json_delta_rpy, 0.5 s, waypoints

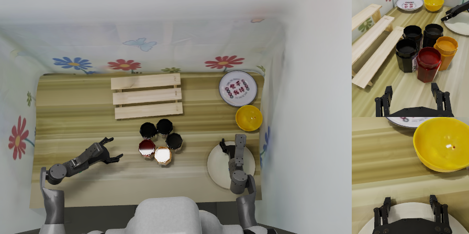R 373 -263 20, 75 -6 -66, -8 -100 0, 72. L 339 237 154, 44 -75 -50, -86 -51 0, 72. Camera 129 -7 1502, 24 0 -97, -3 -100 0

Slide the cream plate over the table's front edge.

{"right": {"position": {"x": -82.9, "y": 6.0, "z": -1.6}, "rotation": {"roll": -0.2, "pitch": 0.5, "yaw": 0.0}, "grip": 1.00}, "left": {"position": {"x": 0.8, "y": 14.5, "z": 1.3}, "rotation": {"roll": 0.1, "pitch": 0.0, "yaw": 0.0}, "grip": 1.00}}
